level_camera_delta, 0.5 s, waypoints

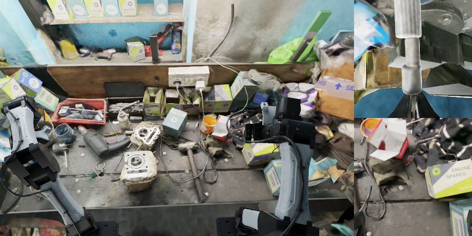R 317 659 384, -2 87 49, 100 1 2, 98. L -652 760 368, -62 68 -40, 58 4 -82, 7. Camera 965, 1 82 57, 100 -1 0

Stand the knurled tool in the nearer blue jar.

R500500500 L491491500497501507493
